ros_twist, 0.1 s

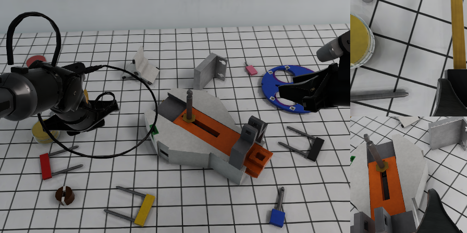R 409 -153 180, 56 63 -53, 65 -74 -19, 41. L 433 237 57, 43 4 -90, 28 -96 9, 24. Camera 17 48 581, 64 1 -77, -1 -100 -2

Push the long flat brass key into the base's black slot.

right_twist: {linear: {x: 0.000, y: 0.000, z: 0.000}, angular: {x: 0.00, y: 0.00, z: 0.00}}
right_gripper: {position: 0.041}
left_twist: {linear: {x: -0.100, y: -0.003, z: 0.018}, angular: {x: -0.05, y: -0.17, z: -0.25}}
left_gripper: {position: 0.000}
